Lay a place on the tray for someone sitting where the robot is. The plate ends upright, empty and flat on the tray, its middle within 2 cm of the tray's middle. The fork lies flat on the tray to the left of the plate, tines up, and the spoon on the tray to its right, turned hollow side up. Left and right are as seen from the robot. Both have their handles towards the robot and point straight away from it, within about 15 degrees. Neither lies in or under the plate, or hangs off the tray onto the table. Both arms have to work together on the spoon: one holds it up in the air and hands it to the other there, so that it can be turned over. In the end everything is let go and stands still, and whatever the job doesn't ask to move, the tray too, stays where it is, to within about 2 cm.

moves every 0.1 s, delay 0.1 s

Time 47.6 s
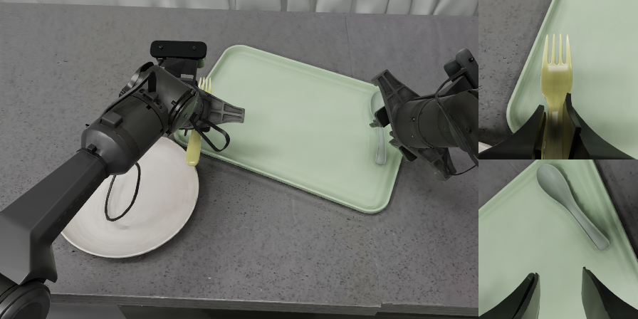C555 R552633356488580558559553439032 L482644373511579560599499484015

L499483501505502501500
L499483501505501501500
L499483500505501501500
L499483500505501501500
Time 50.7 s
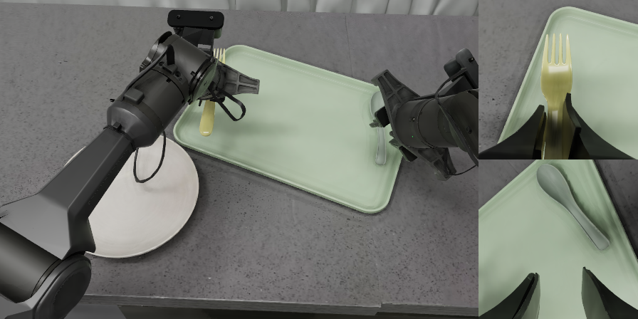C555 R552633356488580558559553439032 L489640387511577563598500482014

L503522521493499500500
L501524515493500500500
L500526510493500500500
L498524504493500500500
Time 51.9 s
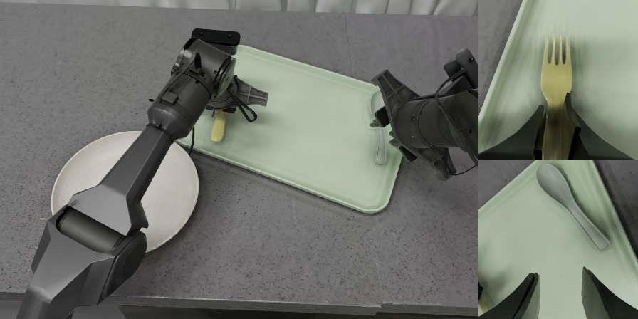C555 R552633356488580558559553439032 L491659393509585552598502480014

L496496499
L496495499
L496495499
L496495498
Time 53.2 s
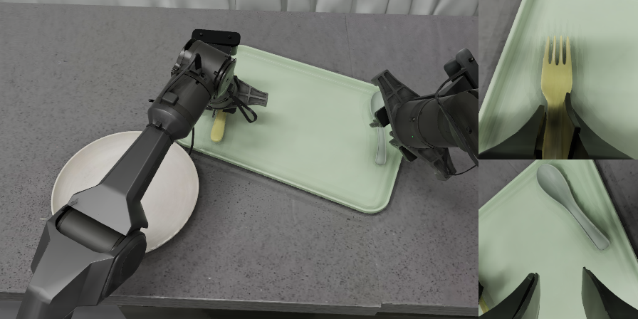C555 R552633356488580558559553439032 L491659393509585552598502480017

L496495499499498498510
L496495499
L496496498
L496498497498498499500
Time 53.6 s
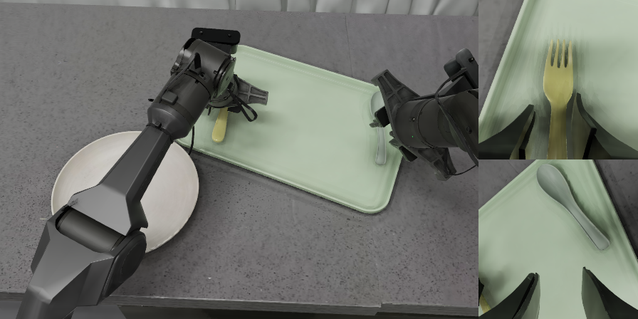C555 R552633356488580558559553439032 L491659393509584553598502480029

L496498497498498499500
L496498498498498498500
R486501498498499501500 L496489496500498498500
R472502495497497503500 L496479494503498498500
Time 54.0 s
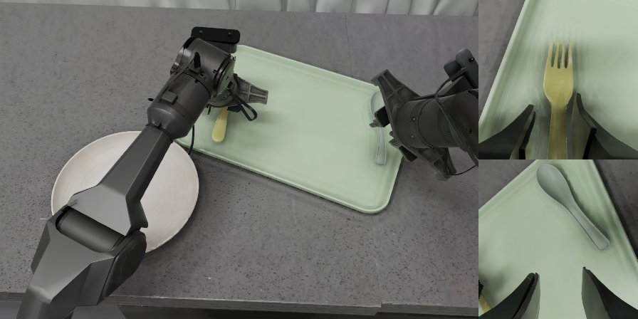C555 R552633356488580558559553439032 L491658393509584553598502480029

R450504489495495504500 L487465489505497498500
R434508484493492505500 L478450488509496497500
R425511477491492505500 L456450489507493497500
R424511473490492504500 L438457490504491498500
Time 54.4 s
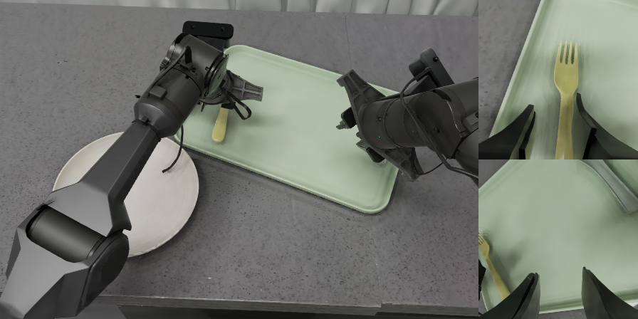C555 R536632354480581555560554441032 L488650390509582557598502481029

R425511466490492504500 L424468488501488499500
R428510463490492503500 L421476484499488499500
R432510458490492502500 L426480478498489499500
R434510454490493501500 L429481473498489498500
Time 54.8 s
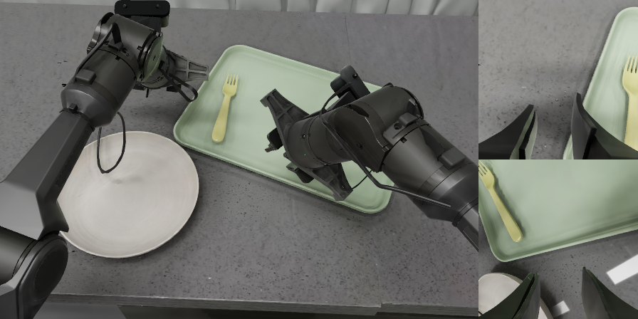C555 R511633344470584545563553442032 L464638387502580559600502493029

R438510450491493500500 L432484468498489498500
R442510447491493500500 L433487464499489498500
R454509454493494499500 L438492460498489498500
R465508461494496498500 L441495458498489498500
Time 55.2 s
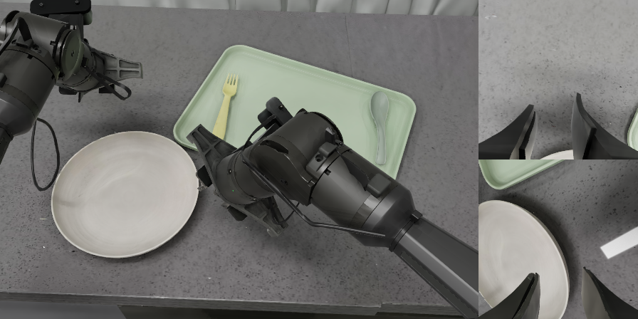C555 R486635328463587533567549444032 L438630376494581559600502507029

R481506475496498498500 L453500462498491498500
R494505488498499497500 L464503468498492498500
R502505496499500497500 L480506482498495498500
R503505498 L492509492498498497500
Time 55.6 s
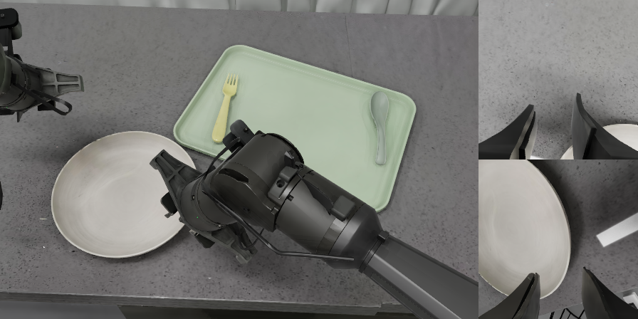C555 R481635322462588530568548444032 L424627366489580558599502515029

R503505498 L498511499497499497500
R503505498 L500512500497499497500
R503505498 L500512501497499498500
R503505498 L500512501497499498500
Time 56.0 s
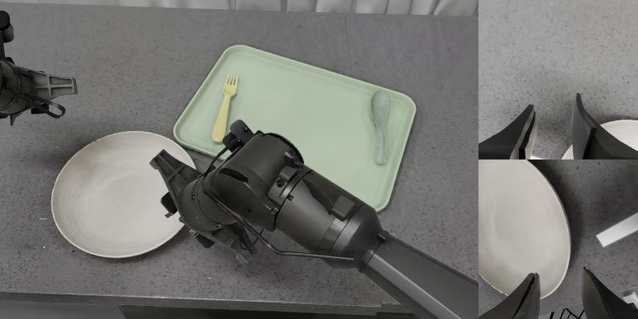C555 R481636322462588530568548444032 L423627365490580559599502515029

R503504499 L500512501497499498500
R502503499 L499512501497499498500
R501502499 L499512501497499498500
L500512501497499498500
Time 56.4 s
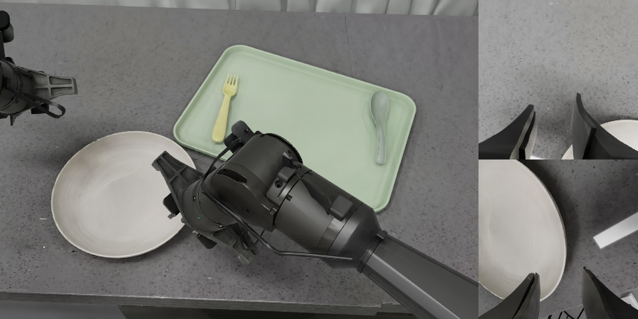C555 R482636322464589529568546444032 L423627365490580559599502515029

L500512501497499498500
L499512501497499498500
L499512501497499498500
R496511502 L500512501497499498500
R491521504 L500512501497499498500
R485536507 L500512501497499498500
R480546509 L499512501497499498500
R482540509 L499512501497499498500
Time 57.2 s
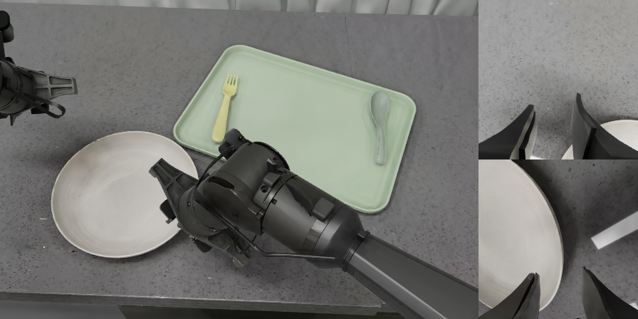C555 R479644323466589529569545443032 L423627365490580559599502515029

R486530508 L500511501497499498500
R490516506 L500511501497499498500
R492509505502499502500 L500511501497499498500
R495504503 L499511501497499498500
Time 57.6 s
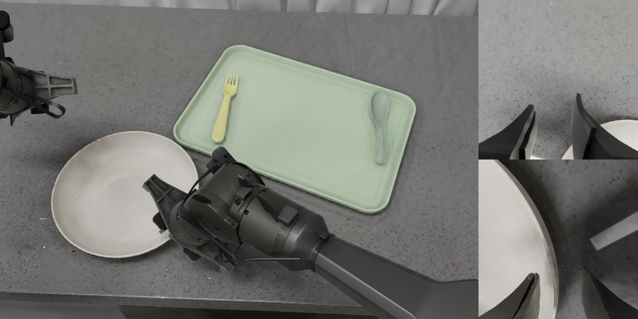C555 R476655326466590528569544443032 L423627365490580559599502515029

R496501502 L499511501497499498500
R498499501 L500510500498499498500
R498498501 L500510500
R498497501 L500510501
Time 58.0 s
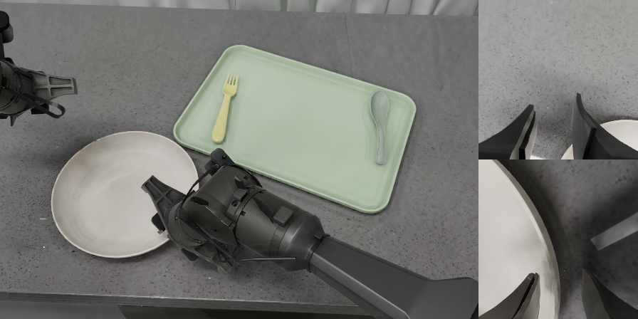C555 R475656326466590528569544443032 L423627365490581558599501516029

R498497501 L500508501
R498497501 L500507501
R498497501 L500507501
R498496501 L500507501
R499497500 L500507501
R499497500 L500507501
R499497500 L499506501
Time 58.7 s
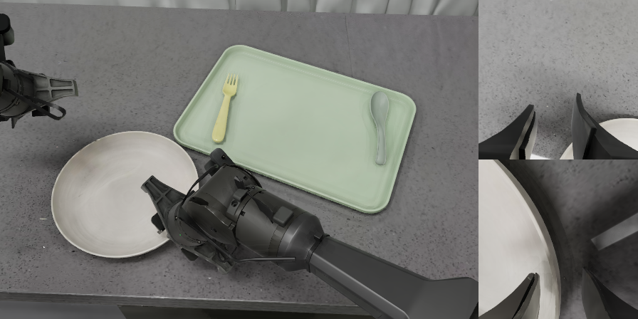C555 R475656326466590528569545443032 L423628364490581558599501516029

R499497500 L499504501
R499497500 L500503501
R499497500 L500502501
R499497500 L500502501
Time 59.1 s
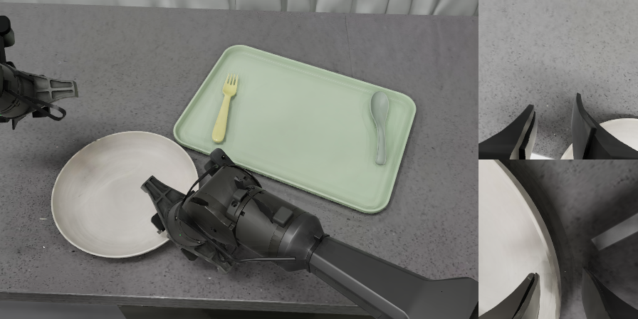C555 R475656326465589529569545443032 L423629365490581557599500516029

R500497500 L500502501
R500497500
R500497500
R500497500
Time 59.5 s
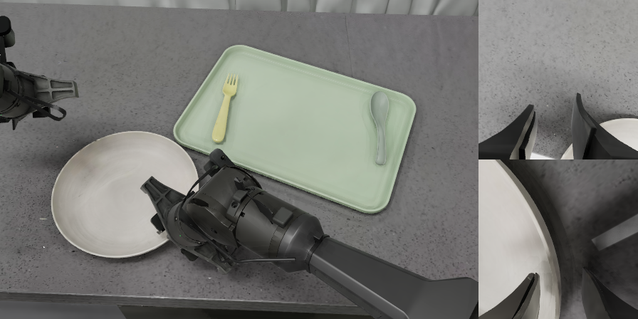C555 R475656326465589529569545444032 L423629365490582557599500516029

R500497500
R500497500
R500497500500500501468
R500497500500500501468
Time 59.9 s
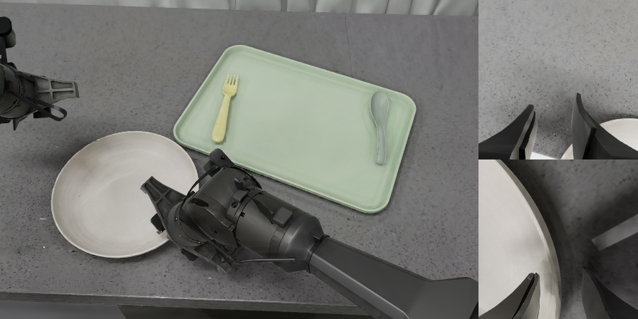C555 R475656326465589529569545444025 L423630365490582557599500516029

R500497500500500501482
hold
R501503499
R501503499
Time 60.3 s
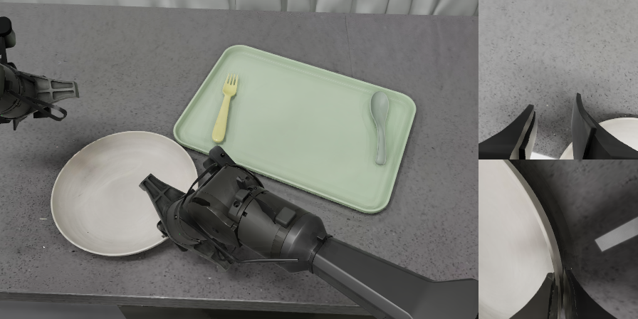C555 R474655327464588530569547445005 L423630365490582557599500516029

R501503499
R501503499
R501503499
R501503498
R501503498
R501503498
R500491499
R500479499
R508462505499502499496
R514448513500505501496
R528457528501509502496
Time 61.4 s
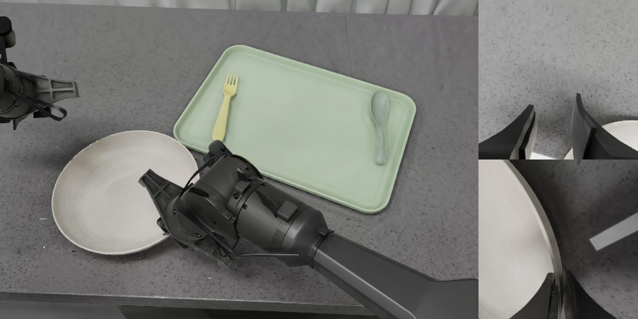C555 R476650326466590528570544444005 L423629365490582557599500516029

R542470540501513502496
R552482546501516502496
R556488546501517502496
R558491542501517502496
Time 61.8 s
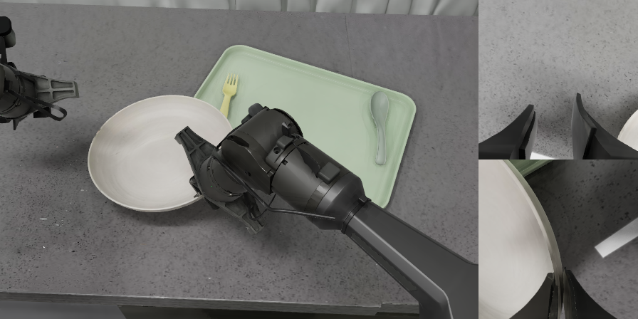C555 R489643338471590532562543435005 L423629365490582557599500516029

R558492539502516502496
R559492536502516503496
R559491535503516503496
R561492532503517503496
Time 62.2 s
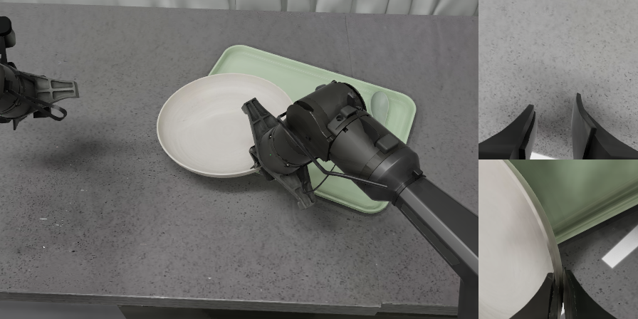C555 R510644348478591536549542424005 L423629365490582557599500516029

R562493530504517503496
R549503523503514503496
R536513518503510503496
R518519512503506502496
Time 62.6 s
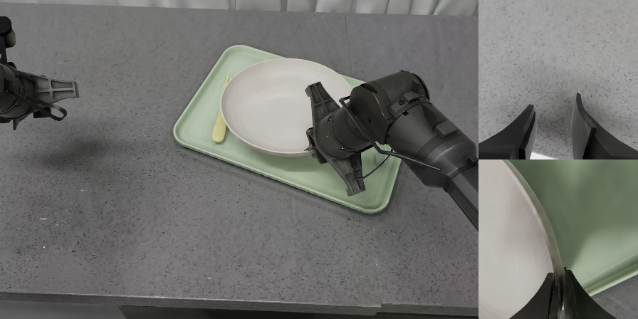C555 R529645355484591539536543417005 L423629365490582557599500516029

R506521509503503502496
R500516507504501502496
R500513507503501502496
R501510504
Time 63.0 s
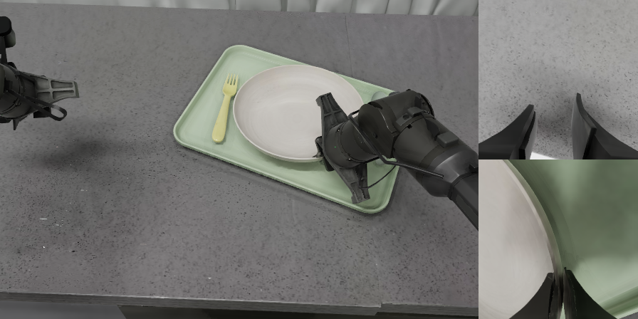C555 R531652357484589543533546417005 L423629365490582557599500516029

R502507501
R502506500
R502506500
R503506500
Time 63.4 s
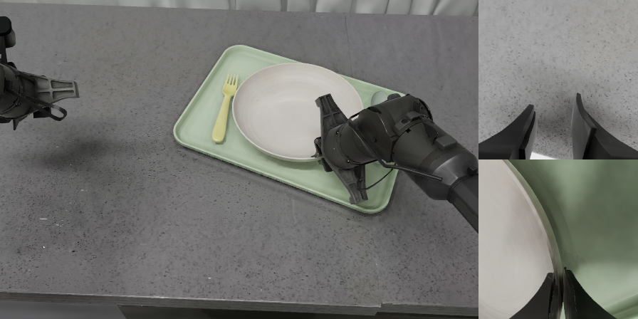C555 R531652358483588544532547418005 L423629365490582557599500516029

R503506500
R502506500
R503506500
R503506500
R503506500
R503506500
R503506500
R502505500
R502505500
R502505500
R502505500499501500524
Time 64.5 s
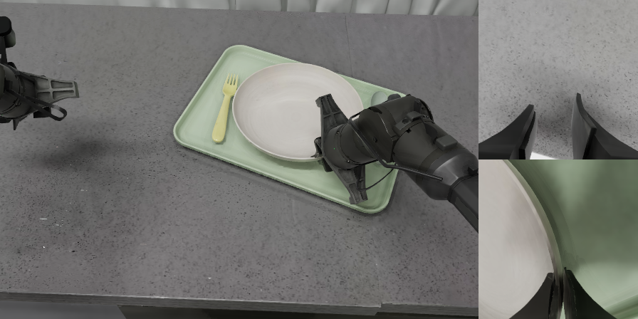C555 R531653358483588544532547418005 L423629365490582557599500516029

R502505500499501500524
R502503500499501500517
hold
R499499502
